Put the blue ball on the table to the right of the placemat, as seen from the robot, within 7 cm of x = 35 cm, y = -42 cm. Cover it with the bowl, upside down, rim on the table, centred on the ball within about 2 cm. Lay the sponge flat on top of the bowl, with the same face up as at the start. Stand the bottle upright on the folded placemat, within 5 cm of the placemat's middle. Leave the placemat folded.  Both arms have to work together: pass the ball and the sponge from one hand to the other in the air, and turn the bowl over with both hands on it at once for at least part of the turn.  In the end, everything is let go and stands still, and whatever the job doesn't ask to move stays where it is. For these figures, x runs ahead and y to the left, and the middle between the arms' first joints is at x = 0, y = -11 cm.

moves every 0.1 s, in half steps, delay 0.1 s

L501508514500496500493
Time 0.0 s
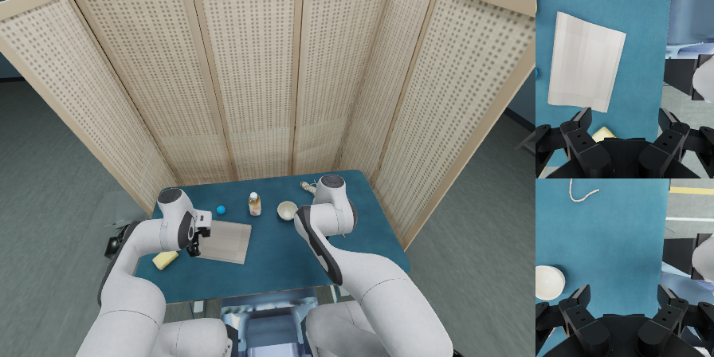C550 R547708349501600498511498401085e559620233 L423707336499600497510497401085e436620221

L499518528500492500493
L500530553500484500493
L499544574500480500500
L499552588497476500500
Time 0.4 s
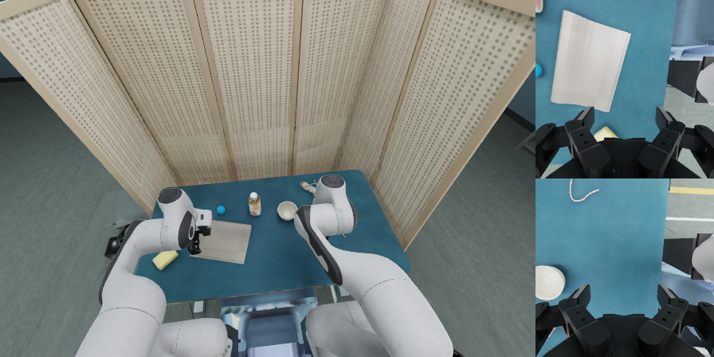C550 R547708349501600498511498401085e559620233 L423708339499600499514499401078e435619223

L500556596494476499500
L501554600494474499500
L500552603496474498500
L502548604496474498500
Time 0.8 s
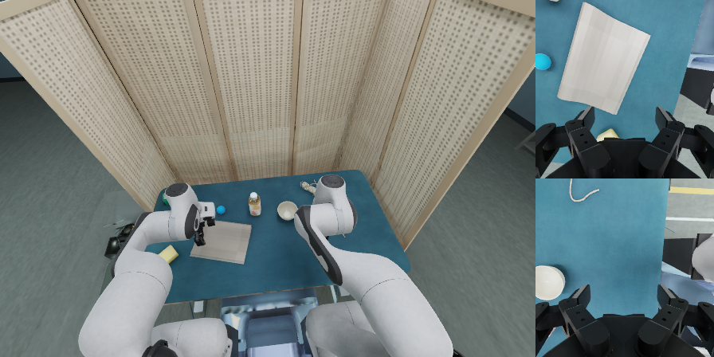C550 R547708349501600498511498401085e559620233 L422714351498600499525500403078e434615237

L500548603496474498500
L500546603498474497500
L500546603498474497500
L500548603498474497500
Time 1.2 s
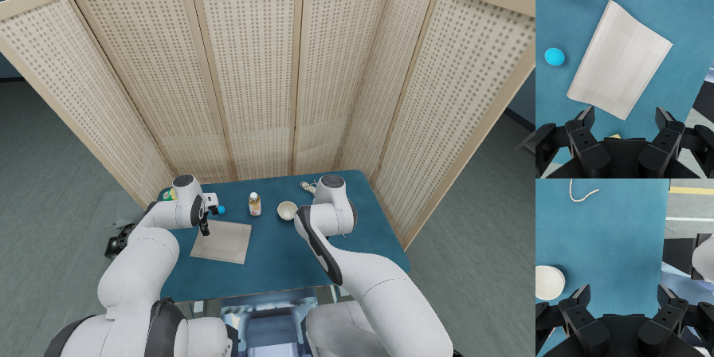C550 R547708349501600498511498401085e559620233 L422719364498600499536500407078e433613253

L502548602498474497500
L500548603498474497500
L500550603499476498500
L500550603499476498500
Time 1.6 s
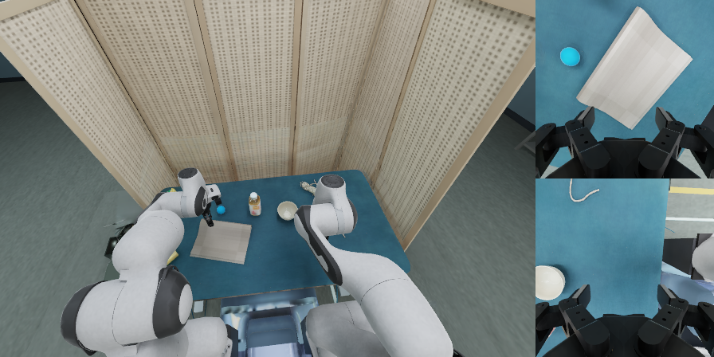C550 R547708349501600498511498401085e559620233 L422724376499600499548499412078e431614267

L499552601499476498500
L496554601500474500500
L496556601498474501500
L495560599498476501500
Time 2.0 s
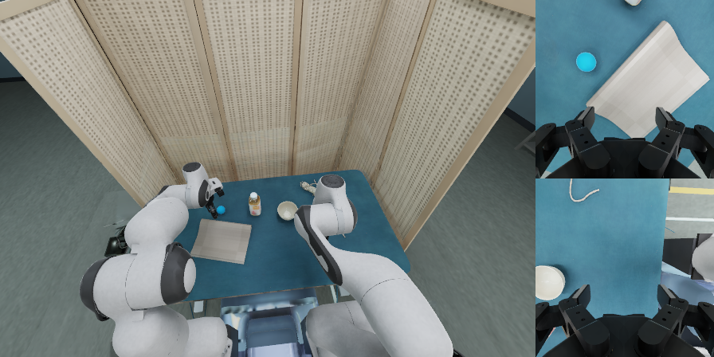C550 R547708349501600498511498401085e559620233 L422730389501600499558499419078e429617281

L495562599500476503500
L497566598500478503500
L499568594500478503500
L499574588500478503500
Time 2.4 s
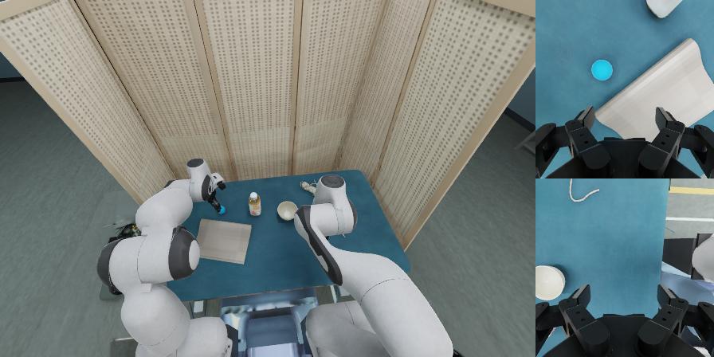C550 R547708349501600498511498401085e559620233 L421737401501600499568498426078e427622294

L499578584501476504500
L496562564501482504500
L494562552501484504500
L493560543501486504500
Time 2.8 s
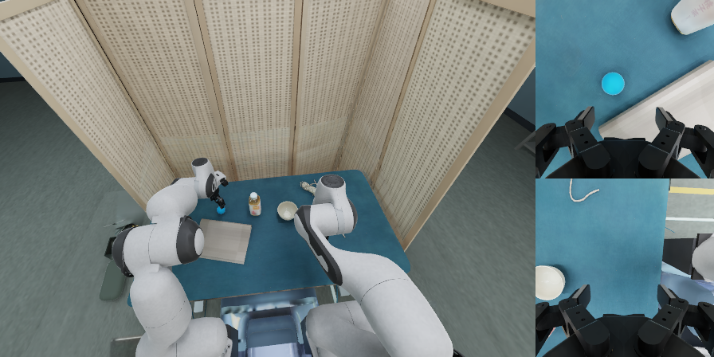C550 R547708349501600498511498401085e559620233 L422746410502600499575498434078e426629304

L492558539501486504500
L494546532501490504500
L495544526501492504500
L496540521501492504500
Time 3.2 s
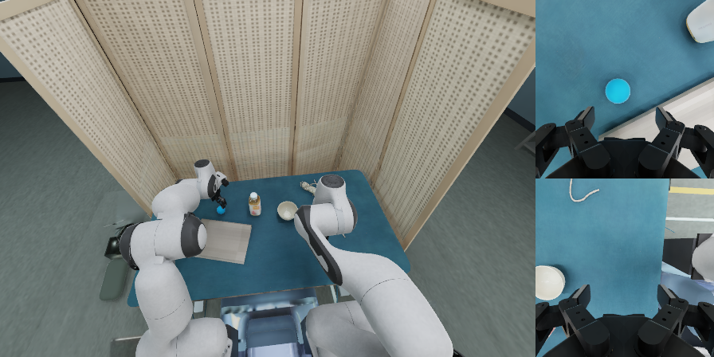C550 R547708349501600498511498401085e559620233 L422752414502600499579498438078e426633309

L496538518501492504500
L495538516501494504500
L495536516501494504500
L494536515501494504500
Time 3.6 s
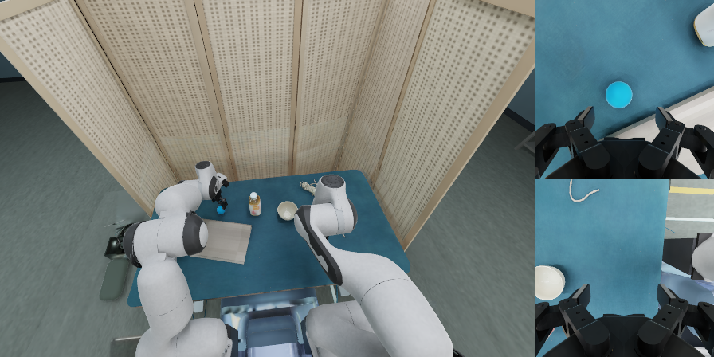C550 R547708349501600498511498401085e559620233 L422755415502600499581498441078e426635311

L494534515501494504500
L495532514501494504500
L497526515
L498522514
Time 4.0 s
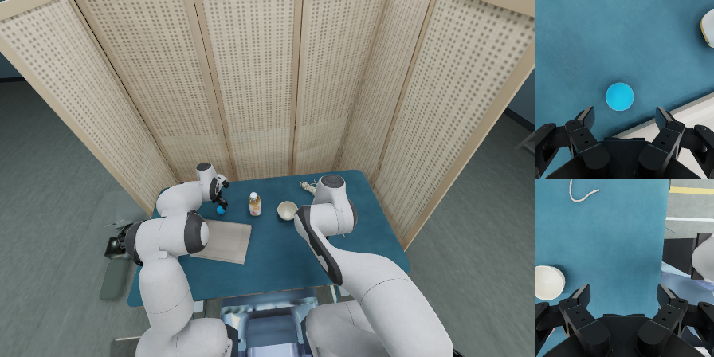C550 R547708349501600498511498401085e559620233 L422758415502600499582498443078e426636312

L497518512
L497516512
L494516512
L494516512
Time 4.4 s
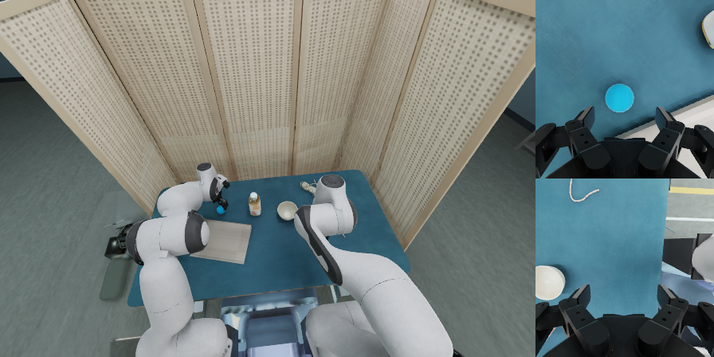C550 R547708349501600498511498401085e559620233 L422759415502600499582498443078e426637313

L496514511
L498512507
L498506504
hold
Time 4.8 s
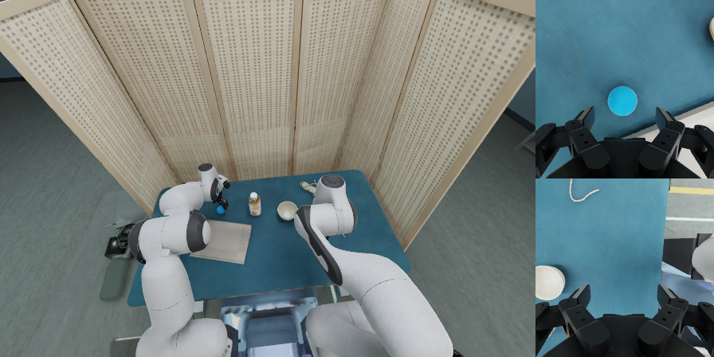C550 R547708349501600498511498401085e559620233 L421761417500600499583499444078e426638314

L497496500
L499494498
L500496497
L502496496
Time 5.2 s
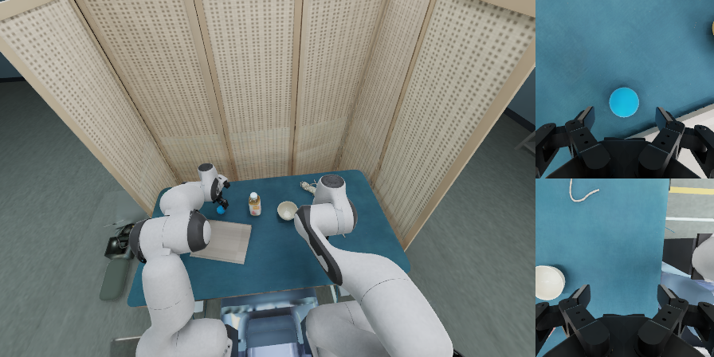C550 R547708349501600498511498401085e559620233 L421761417500600499583500444078e426639315

L502498496
L502498496
L502498496
L502498496
L502498496
L502498496
L501498494
L501498494
L499498496
L499498496
L499498496
L499510496
L498524497
L498540497
L497552502
L494556509
L494548512
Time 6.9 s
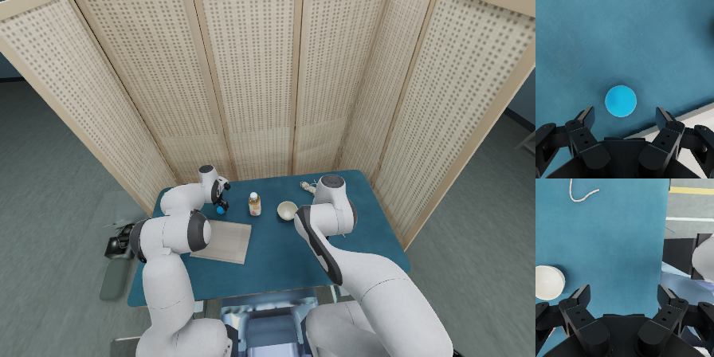C550 R547708349501600498511498401085e559620233 L421764415500600498583499444078e426639315

L494544515
L492538516
L492536516
L491534517
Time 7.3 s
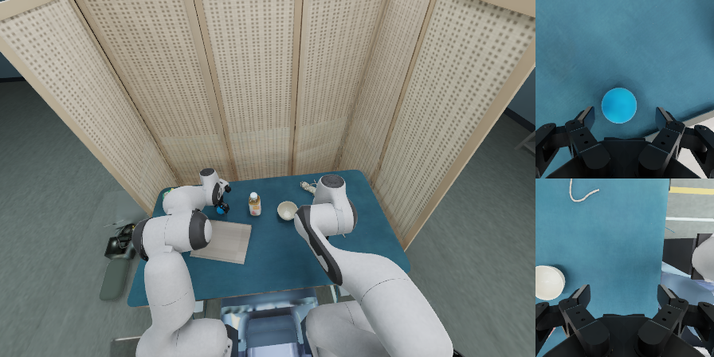C550 R547708349501600498511498401085e559620233 L421769415500600498583499444078e426641317

L491534517
L492536519
L492534519
L492528519
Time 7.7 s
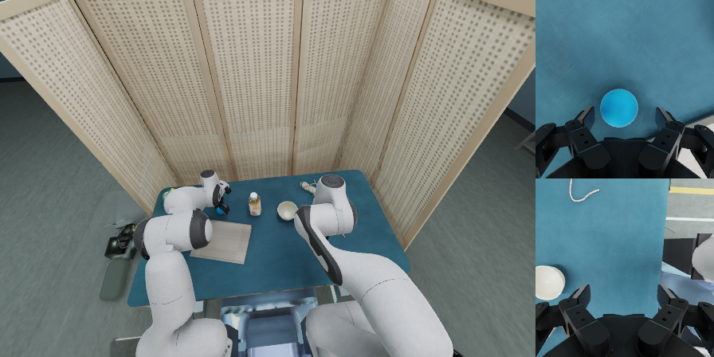C550 R547708349501600498511498401085e559620233 L421772415500600498583499444078e426643318

L493522520
L493518520
L493514520
L493514518
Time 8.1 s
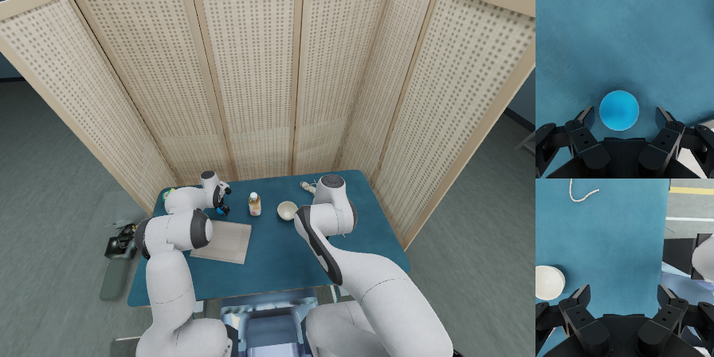C550 R547708349501600498511498401085e559620233 L421773415500600498583499444078e426644319

L495512514
L497508510
L499502506
hold
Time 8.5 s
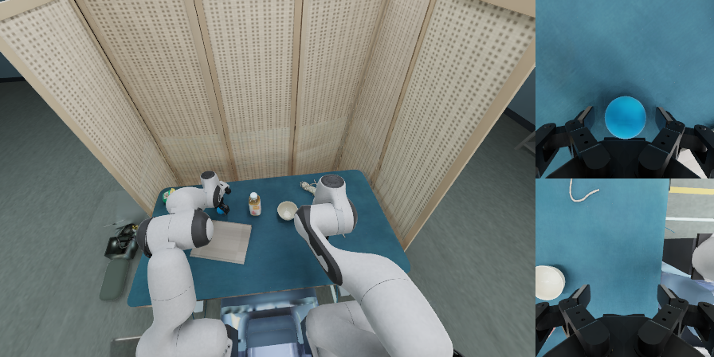C550 R547708349501600498511498401085e559620233 L420775417500600499583500444078e425646320

L500496497
L500496497
L501496494
L501496494
L501496494
L501496494
L501496494
L501496494
L501496494
L501496494
L501496494
L501496494
L501496494
L501496494
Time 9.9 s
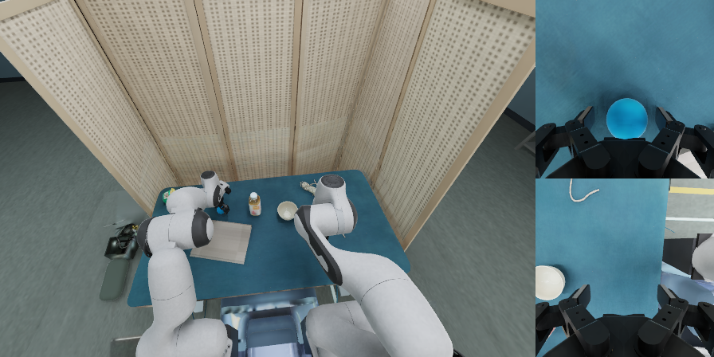C550 R547708349501600498511498401085e559620233 L420775418500600499583500444078e425646321

L501498494
L500498497
hold
hold
hold
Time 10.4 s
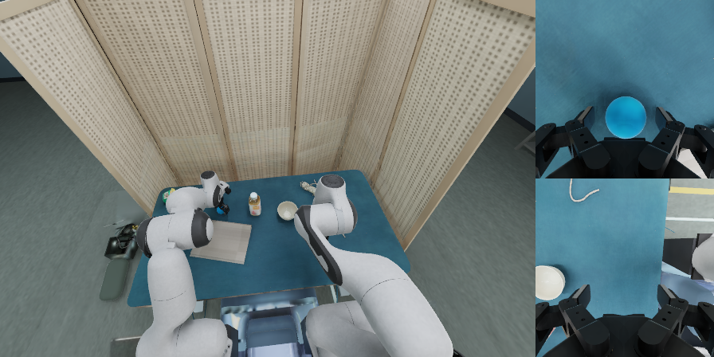C550 R547708349501600498511498401085e559620233 L420775417500600499583500444078e426645320

hold
R484506502499500508493 L500500500500500500460
R465512504498500517493 L500500500500500500460
R438522507497500532494 L500500500500500500460
R419534509496500544500 L500500500500500500460
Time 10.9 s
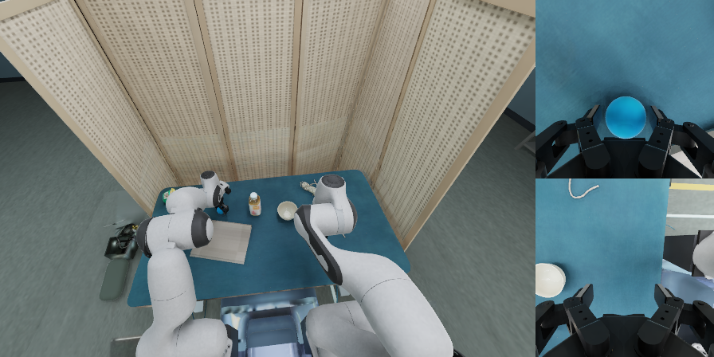C550 R544708350498600499510499401078e560620233 L420775417500600499583500444054e426645320

R411544512494500548500 L500500500500500500460
R410552513492498549500 L500500500500500500463
R410554513492498549500 L502474499499500498463
R408554515492498549500 L502448499499498496463
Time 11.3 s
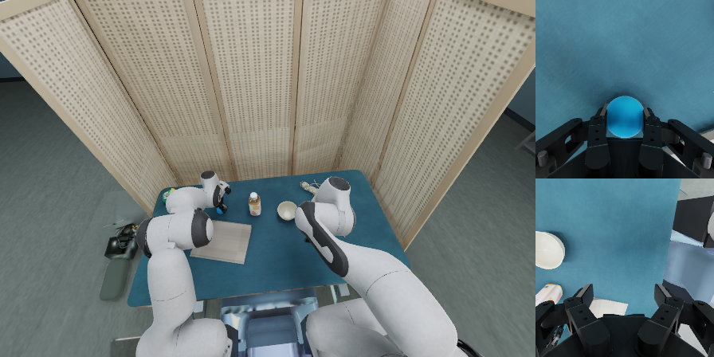C550 R531711351474597498510500401078e564619237 L420775417500600499583500444037e425645320

R420548513493500543500 L506422488496492485490
R430544513493500538500 L511404479493488475490
R443538511494500532500 L515406473494486469490
R447534510495500529500 L521414459493484465490
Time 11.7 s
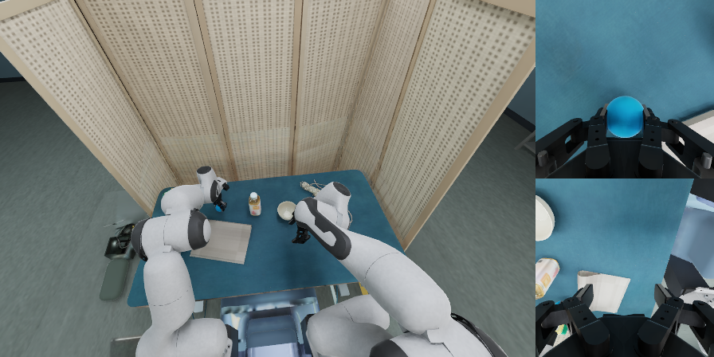C550 R519716352453588495510500400078e567616245 L420765416505600497584494446037e425641316

R452534509496500528500 L528424448493482465490
R456532508497500525500 L534436442493482465490
R457534510498498524500 L540440437493482465490
R457534510497498522500 L544440432493482465490
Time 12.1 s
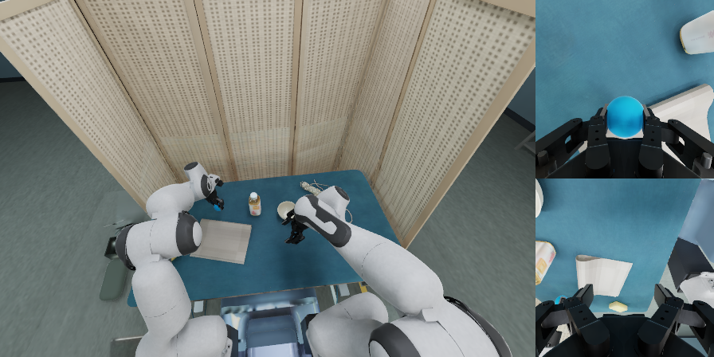C550 R511718353441581494510500400078e568615251 L423753409521598494586478454037e422634309

R463532508497500520500 L540448440494484469490
R463534508497500520500 L540448437494484469490
R460534510497500522500 L542448436496484468490
R460534510497500522500 L545450430496482465490
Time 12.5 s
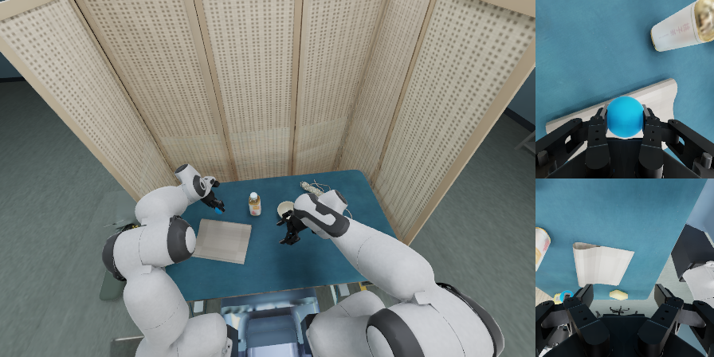C550 R505720353432573493510500400078e568614256 L428746400536593492585464462037e421628301

R461534512496500521500 L545450428496482465490
R464534512497500520500 L547452426495482466490
R465530514496500518500 L547452426495482466490
R467526515498498517500 L551454428495482466490
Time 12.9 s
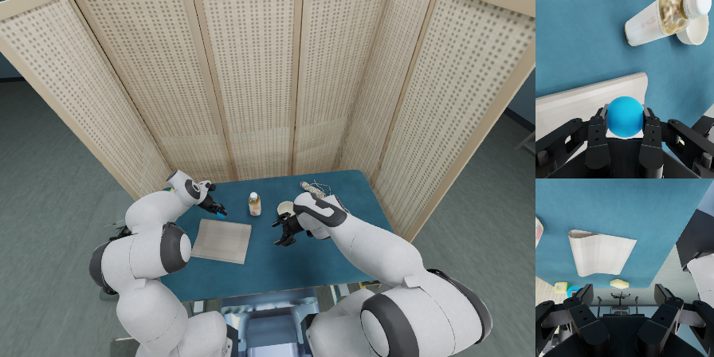C550 R499723353424565493509500400078e566613262 L434740389552585492581448471037e421623293

R468522514498498517500 L552456430495482466490
R469520516497498515500 L555458430496480468490
R471520515497498515500 L556460432496480468490
R474520515497498515500 L556460432496480468490
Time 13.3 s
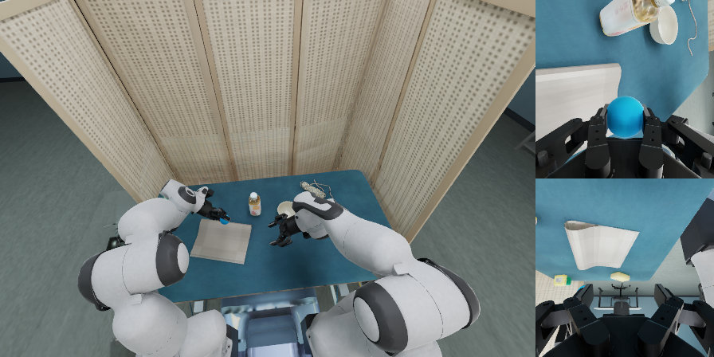C550 R494725354420559493509500400078e564613267 L441734377565575493573435480037e423619285

R474520515498498514500 L558462434496480468490
R474522515498498514500 L560464437496480468490
R474522515498500514500 L562466440496480468490
R474522515498500514500 L568470444496480468490
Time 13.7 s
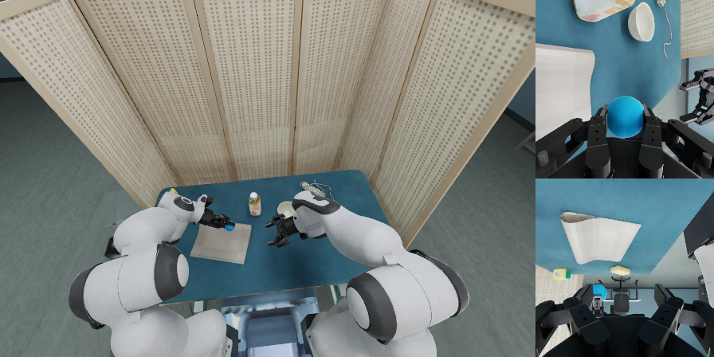C550 R491726354416554492509500400078e562613272 L450730367577564496563423490037e426616277

R475522514497500512500 L571472448496480468490
R475522514497498512500 L576476457496480468490
R475520514498498514500 L581480464496480468490
R474522515498498514500 L587488479497482470490
